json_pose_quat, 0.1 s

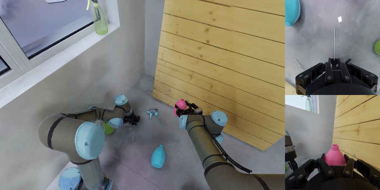R 541 -223 271, 79 60 -13, 61 -79 0, 73. L 467 87 54, 9 -20 -98, -6 98 -21, 28. Camera -114 -92 1083, 64 12 -76, 18 -98 0
{"right": {"position": [0.541, -0.223, 0.271], "rotation": [0.211, -0.713, -0.243, -0.623], "gripper": 0.073}, "left": {"position": [0.467, 0.087, 0.054], "rotation": [0.041, -0.034, 0.993, -0.103], "gripper": 0.028}}

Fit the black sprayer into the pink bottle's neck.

{"right": {"gripper": 0.034}, "left": {"position": [0.467, 0.088, 0.065], "rotation": [0.089, -0.006, 0.986, -0.143], "gripper": 0.000}}
